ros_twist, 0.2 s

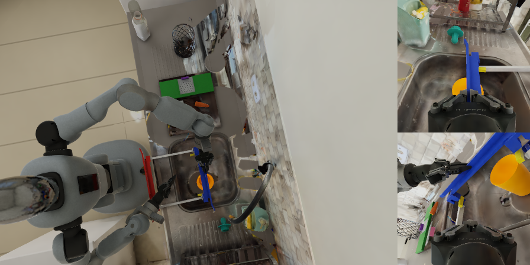R 414 -57 47, 68 60 -42, 1 -58 -82, 0. L 572 -70 63, -7 -76 -64, -99 1 10, 7. Camera 537 16 1456, 3 9 -100, 98 -19 1

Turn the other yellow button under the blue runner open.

right_twist: {linear: {x: 0.000, y: 0.000, z: 0.000}, angular: {x: 0.00, y: 0.00, z: 0.00}}
right_gripper: {position: 0.000}
left_twist: {linear: {x: -0.002, y: -0.001, z: -0.013}, angular: {x: 0.00, y: 0.00, z: 0.00}}
left_gripper: {position: 0.000}
